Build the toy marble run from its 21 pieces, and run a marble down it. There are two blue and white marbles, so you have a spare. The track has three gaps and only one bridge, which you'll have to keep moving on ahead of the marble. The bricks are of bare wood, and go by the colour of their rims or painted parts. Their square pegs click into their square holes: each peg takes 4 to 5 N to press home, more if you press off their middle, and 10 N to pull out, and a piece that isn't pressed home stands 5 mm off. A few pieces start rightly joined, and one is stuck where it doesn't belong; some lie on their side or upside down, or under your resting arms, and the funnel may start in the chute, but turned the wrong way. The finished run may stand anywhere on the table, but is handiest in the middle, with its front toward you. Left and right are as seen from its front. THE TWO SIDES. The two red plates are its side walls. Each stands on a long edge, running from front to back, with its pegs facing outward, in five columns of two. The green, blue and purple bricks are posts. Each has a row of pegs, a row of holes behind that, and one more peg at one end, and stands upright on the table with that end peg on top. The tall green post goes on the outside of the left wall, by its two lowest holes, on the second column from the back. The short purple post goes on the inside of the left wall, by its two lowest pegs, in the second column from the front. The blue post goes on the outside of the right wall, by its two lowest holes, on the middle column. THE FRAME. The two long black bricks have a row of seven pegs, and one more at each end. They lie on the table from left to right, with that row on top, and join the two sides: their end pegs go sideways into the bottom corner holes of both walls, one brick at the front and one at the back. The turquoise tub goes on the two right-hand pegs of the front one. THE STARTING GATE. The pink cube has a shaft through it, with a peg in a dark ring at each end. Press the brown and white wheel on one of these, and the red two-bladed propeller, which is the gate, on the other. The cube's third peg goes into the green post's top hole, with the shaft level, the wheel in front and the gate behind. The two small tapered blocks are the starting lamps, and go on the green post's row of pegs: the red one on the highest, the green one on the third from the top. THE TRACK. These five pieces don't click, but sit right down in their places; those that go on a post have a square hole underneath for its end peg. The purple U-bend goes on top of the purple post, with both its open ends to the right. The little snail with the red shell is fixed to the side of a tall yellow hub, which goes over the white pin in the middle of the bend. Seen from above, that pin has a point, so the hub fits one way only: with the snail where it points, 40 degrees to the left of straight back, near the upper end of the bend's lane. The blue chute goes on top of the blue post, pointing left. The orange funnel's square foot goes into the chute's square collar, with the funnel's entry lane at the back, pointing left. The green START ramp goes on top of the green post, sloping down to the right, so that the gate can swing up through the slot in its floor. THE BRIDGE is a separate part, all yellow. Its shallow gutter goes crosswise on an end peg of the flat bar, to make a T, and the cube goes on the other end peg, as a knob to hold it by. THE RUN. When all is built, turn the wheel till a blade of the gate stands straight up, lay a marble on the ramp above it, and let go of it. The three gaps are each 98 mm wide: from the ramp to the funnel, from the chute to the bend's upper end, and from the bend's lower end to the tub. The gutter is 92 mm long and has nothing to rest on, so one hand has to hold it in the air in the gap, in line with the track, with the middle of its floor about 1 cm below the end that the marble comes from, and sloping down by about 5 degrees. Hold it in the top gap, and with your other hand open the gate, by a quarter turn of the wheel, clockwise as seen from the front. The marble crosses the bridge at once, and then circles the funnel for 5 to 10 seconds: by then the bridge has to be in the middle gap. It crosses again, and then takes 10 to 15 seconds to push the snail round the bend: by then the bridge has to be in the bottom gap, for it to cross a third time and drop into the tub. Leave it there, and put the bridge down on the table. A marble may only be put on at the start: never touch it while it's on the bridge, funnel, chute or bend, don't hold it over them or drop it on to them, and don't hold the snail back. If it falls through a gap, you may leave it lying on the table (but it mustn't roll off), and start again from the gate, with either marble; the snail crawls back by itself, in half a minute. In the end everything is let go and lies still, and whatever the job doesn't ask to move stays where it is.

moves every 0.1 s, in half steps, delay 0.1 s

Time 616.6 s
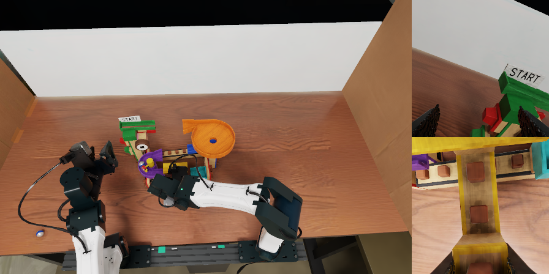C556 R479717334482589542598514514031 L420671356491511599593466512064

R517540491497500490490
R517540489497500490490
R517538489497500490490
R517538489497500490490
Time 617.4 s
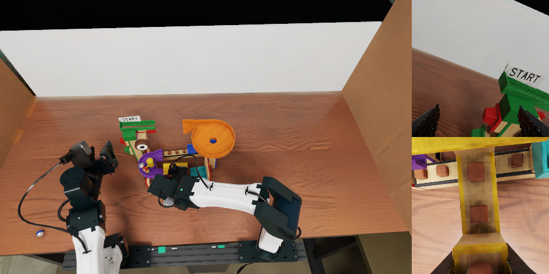C556 R479718334482589541598514513031 L420671356491511599593466512064

R517538489497500490490
R517538489497500490490
R517538491497500490490
R500500500500500500490
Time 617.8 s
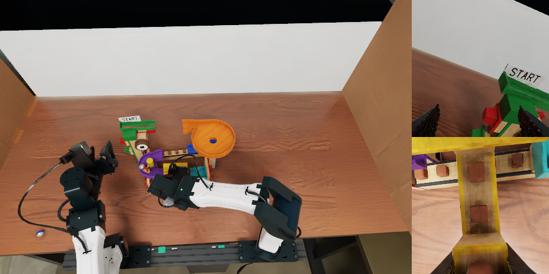C556 R479718334482589541598514513031 L420671356491511599593466512064

hold
hold
hold
hold
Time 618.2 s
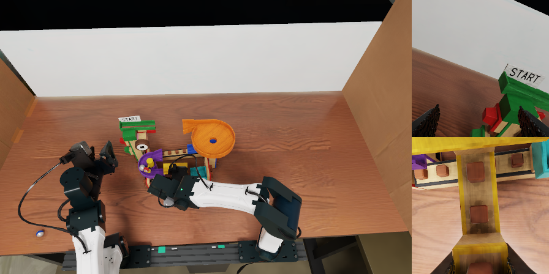C556 R479718334482589541598514513031 L420671356491511599593466512064

hold
hold
hold
hold
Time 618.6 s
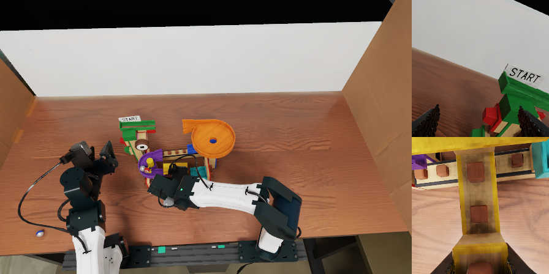C556 R479718334482589541598514513031 L420671356491511599593466512064

hold
hold
hold
hold
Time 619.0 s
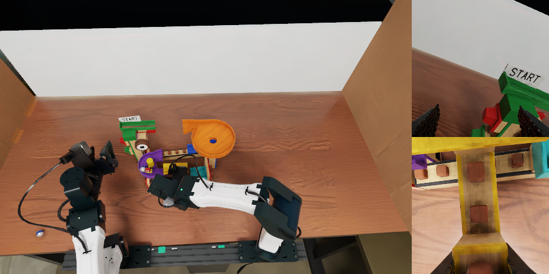C556 R479718334482589541598514513031 L420671356491511599593466512064

hold
hold
hold
hold
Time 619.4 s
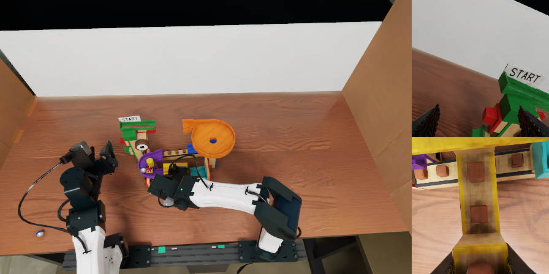C556 R479718334482589541598514513031 L420671356491511599593466512064

hold
hold
hold
hold
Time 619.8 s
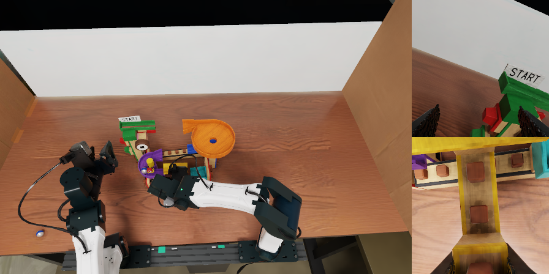C556 R479718334482589541598514513031 L420671356491511599593466512064

R506514494500500498490
R513526491498500494490
R515526491498500494490
R519528491498500492490
R516524493498500494490
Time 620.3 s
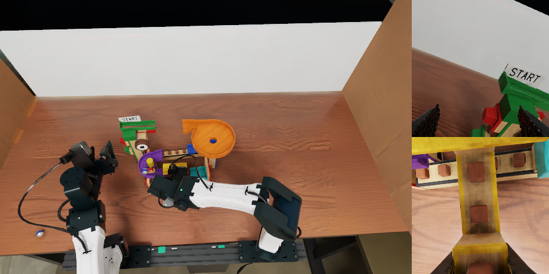C556 R478718334481589542598514514031 L420671356491511599593466512064

R514522493498500494490
R514522493498500494490
R514522493498500494490
R514520493498500494490
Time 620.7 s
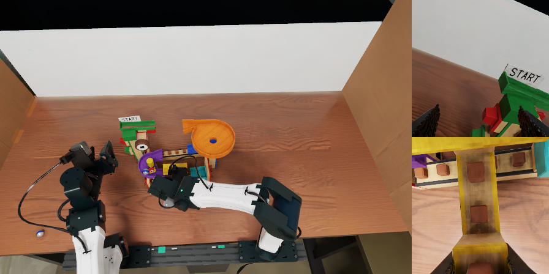C556 R478718334481589542598514514031 L420671356491511599593466512064

R514520493498500494490
R514520493498500494490
R514520493498500494490
R514520493498500494490
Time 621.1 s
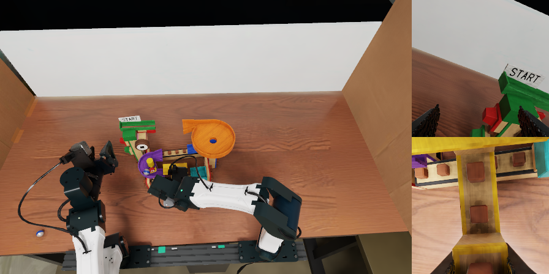C556 R478718334481589542598514514031 L420671356491511599593466512064

R514520493498500494490
R512516495498500494490
R508512496
R504506498
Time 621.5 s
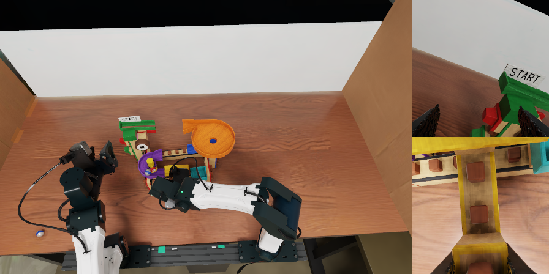C556 R480720333483590541598513514031 L420671356491511599593466512064

R504506498
R504506498
R504506498
R504506498
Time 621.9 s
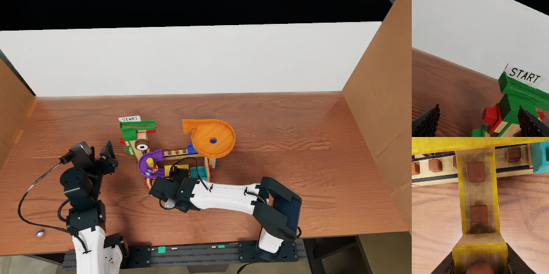C556 R480720333483590541598512514031 L420671356491511599593466512064

R504506498
R504506498
R502504498
hold
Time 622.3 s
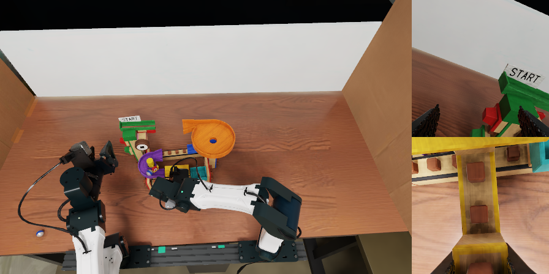C556 R480720333483590541598512514031 L420671356491511599593466512064

hold
hold
hold
hold
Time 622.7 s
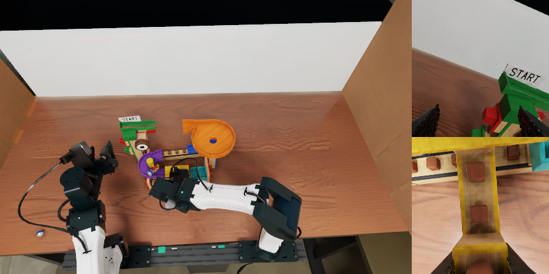C556 R480720333483590541598512514031 L420671356491512599593466512064

hold
hold
hold
hold
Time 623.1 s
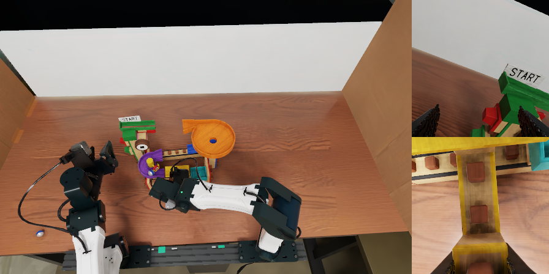C556 R480721333484590541598512514031 L420671356491512599593466512064

hold
hold
hold
hold
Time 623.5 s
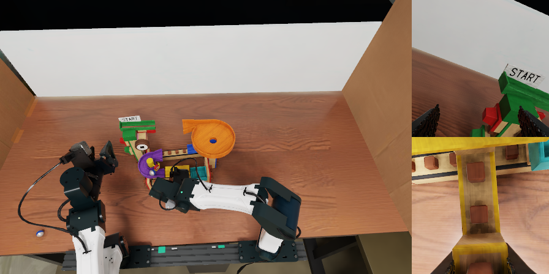C556 R480721333484590541598511514031 L420671356491512599593466512064

hold
hold
hold
hold
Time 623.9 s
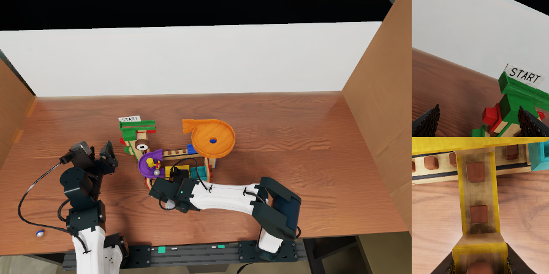C556 R480721333484590541598511514031 L420671356491512599593466512064

hold
hold
hold
hold
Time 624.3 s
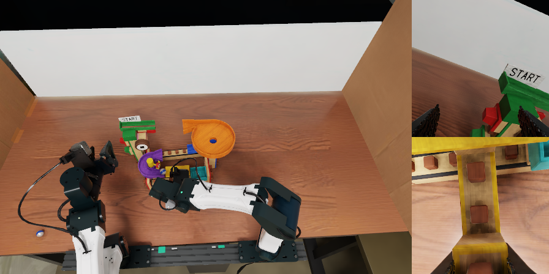C556 R480721333484590541598511514031 L420671356491512599593466512064

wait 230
R500504500
R500508498498500498490
R502510498498500496490
R502514498496498496490
R502512498
R500510498
R500508498
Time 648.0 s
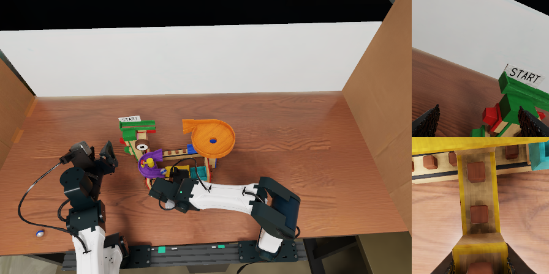C556 R480721333485590541598511513031 L420671356491512599593466512064

R500508498
R500508498
R500508498
R500508498
R500508498
R500508498
R500506498
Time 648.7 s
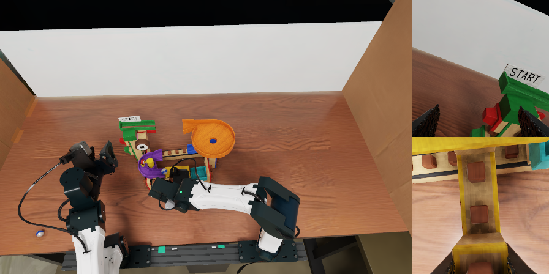C556 R480722333485590540599510513031 L420671356491512599593466512064

hold
hold
hold
hold
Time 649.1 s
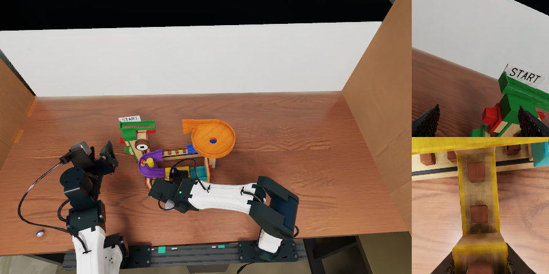C556 R480722332485591539598510514031 L420671356491512599593466512064

hold
hold
hold
hold
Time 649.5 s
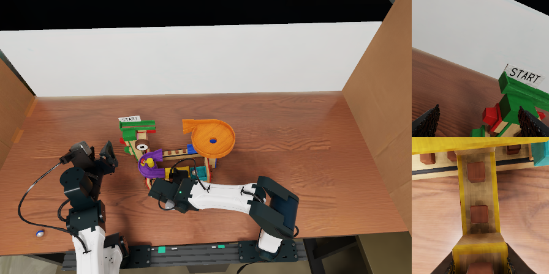C556 R480722332485591539598510514031 L420671356491512599593466512064

hold
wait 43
R504498492
R509498486
R511498477
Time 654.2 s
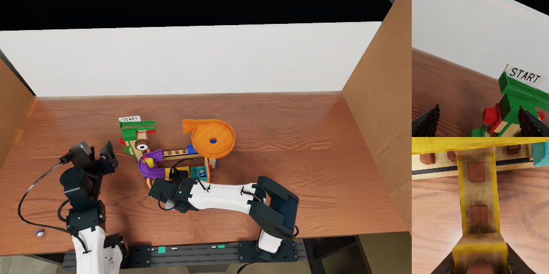C556 R480722332485591539598510514031 L420671356491512599593466512064

R514496465
R519498449500502500490
R526502437500504498490
R528512424502504494490
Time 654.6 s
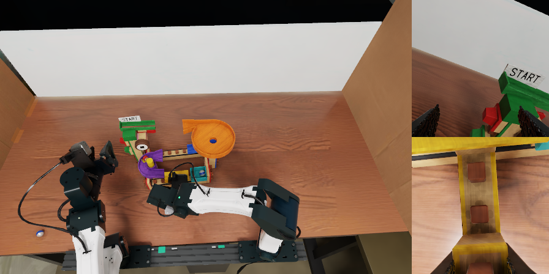C556 R480722327486591539598508516031 L420671356491512599593466512064

R529522418502504492490
R528520433502504494490
R527530449502502494490
R528540462502500494490
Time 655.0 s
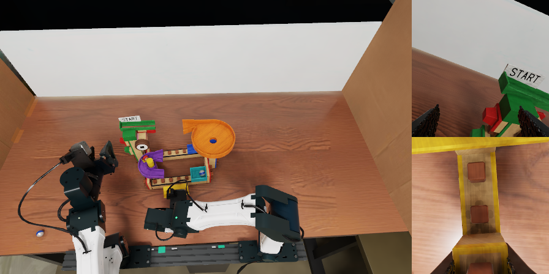C556 R482724314488591539598505519031 L420671356491512599593466512064

R528546464502498492490
R525538475502500492490
R523540487502502494490
R520540497502502496490
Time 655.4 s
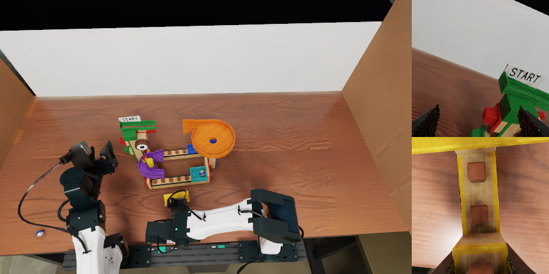C556 R483728309488591539598503522031 L420671356491512599593466512064

R522542497502502494490
R524540497502502492490
R522536497502502492490
R522534497502502494490
